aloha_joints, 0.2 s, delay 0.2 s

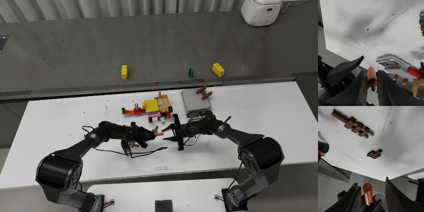R joints 21 95 -45 80 47 36, 261 -17 111, 9 82 -56, -94 -11 -32, 28. L joints -18 90 -43 -79 49 -85, 256 37 126, 11 -81 -57, 85 38 -37, 11. Camera -98 10 933, 53 -1 -85, -5 -100 -2
[-0.308, 1.576, -0.742, -1.387, 0.860, -1.490, 0.11, 0.373, 1.652, -0.790, 1.402, 0.815, 0.623, 0.28]

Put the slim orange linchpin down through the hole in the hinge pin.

[-0.308, 1.576, -0.742, -1.387, 0.860, -1.490, 0.00, 0.399, 1.673, -0.809, 1.431, 0.794, 0.591, 0.25]
